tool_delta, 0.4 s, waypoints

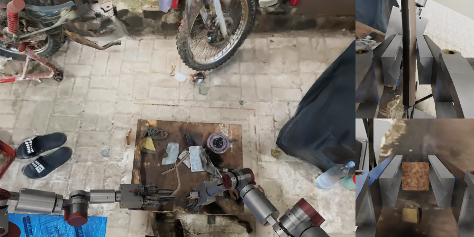R 54 1426 262, -38 92 -4, -10 0 99, 27. L -32 1214 247, 94 34 9, 20 -31 -93, 14. Camera 1450, 0 90 44, 100 0 0

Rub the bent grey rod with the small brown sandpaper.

R498500505500500499517 L561540491484541497486
